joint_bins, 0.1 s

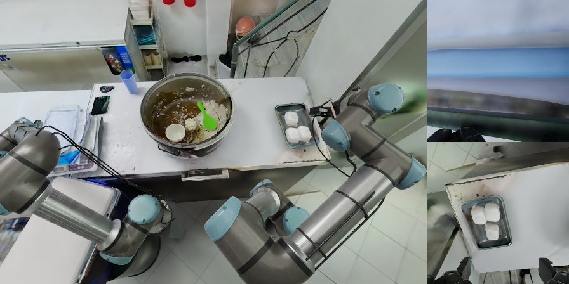R joints 45 -127 110 -94 -71 -41, 372 -366 431, 47 -1 -88, 1 100 0, 87. L joints 156 -49 77 -126 -113 -36, 288 1007 75, 40 -5 -91, -90 -19 -39, 67. Camera -141 33 1090, 47 2 -88, 8 -100 2

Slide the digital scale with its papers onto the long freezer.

128 128 128 128 128 128 254 127 127 130 127 128 128 192
